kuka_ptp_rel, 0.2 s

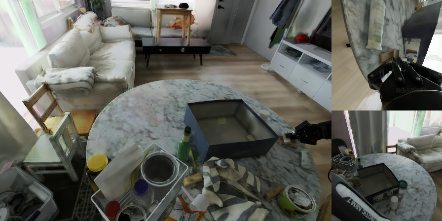R joints -50 30 -14 -125 75 118 -63, 363 -378 40, 67 37 -64, 56 32 77, 15. Camera 373 423 585, 56 -54 -63, -65 -75 5

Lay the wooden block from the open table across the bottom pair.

PTP_REL {A1 0.01, A2 0.01, A3 -0.04, A4 -0.03, A5 0.02, A6 -0.01, A7 -0.06}
GRIP(0.0)
